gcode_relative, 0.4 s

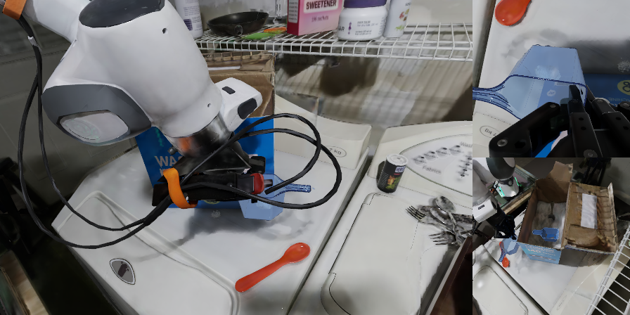R 468 -273 127, 40 1 -91, -45 87 -19, 3. Camera 197 -509 446, 62 55 -57, 62 -78 -8

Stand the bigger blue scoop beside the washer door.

G91 G1 X-0.1 Y0.2 Z-0.2 A0.0 B0.1 C0.1 S0.0
